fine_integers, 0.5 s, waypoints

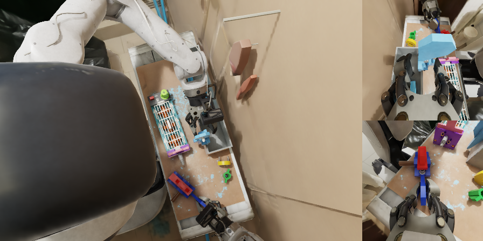R 253 -180 26, -48 76 -45, 84 54 1, 11. L 326 44 118, 0 -86 -50, -100 -4 7, 51. Camera 216 -62 1056, 5 18 -98, 97 -25 0
25271,-17967,2569,-10072,-18401,-6287,1084,32597,4431,11779,16342,-15105,8646,5116

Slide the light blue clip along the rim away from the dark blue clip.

25145,-17971,2567,-10068,-18348,-6240,0,32564,4336,11850,16340,-14976,8703,0
